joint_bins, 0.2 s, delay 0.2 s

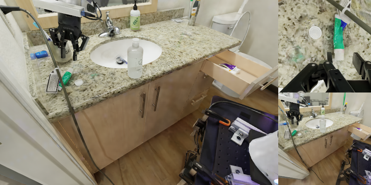R joints -2 52 -4 -61 29 107 48, 764 36 83, -2 42 -91, 91 39 16, 42. Camera 303 325 366, 32 -63 -71, -88 -48 3

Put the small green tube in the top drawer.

128 128 128 129 128 127 128 122
